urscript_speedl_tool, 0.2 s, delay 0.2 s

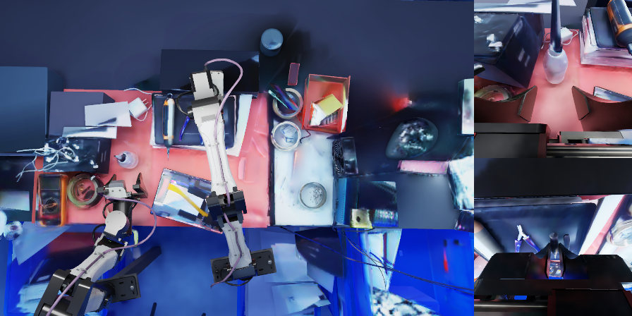R -74 1172 208, 3 97 23, 100 -2 -4, 17. L -355 1221 26, -8 28 96, 100 1 8, 79. Camera 1273, 0 100 7, 100 0 0

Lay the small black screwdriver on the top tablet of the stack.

speedl(in_tool([-0.001, 0.005, 0.001, 0.00, -0.04, 0.01]), a=5) # right
rq_move(160) # right
speedl(in_tool([-0.021, 0.013, 0.081, 0.00, -0.02, 0.01]), a=5) # left
rq_move(26) # left
